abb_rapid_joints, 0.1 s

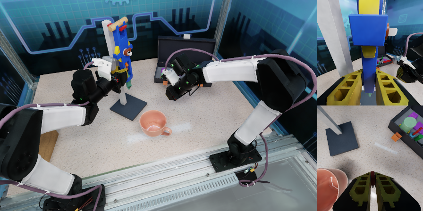R joints 27 85 52 -24 -1 0, 327 -135 104, 47 27 -84, 47 -88 -2, 7. L joints -26 83 37 48 19 -1, 363 60 259, 70 -72 1, -72 -70 0, 22. Camera -225 73 694, 64 -17 -75, -26 -96 0
T_ROB_R: MoveAbsJ [27.4,85.2,52.3,-23.9,-1.2,0.4], vmax, fine, tool0;
T_ROB_R: g_MoveTo 7.3;
T_ROB_L: MoveAbsJ [-26.4,83.1,36.9,47.6,19.2,-1.0], vmax, fine, tool0;
T_ROB_L: g_MoveTo 22.0;

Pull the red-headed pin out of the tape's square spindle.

T_ROB_R: MoveAbsJ [26.0,91.2,53.3,-28.7,-0.1,0.4], vmax, fine, tool0;
T_ROB_R: g_MoveTo 0.0;
T_ROB_L: g_MoveTo 0.0;
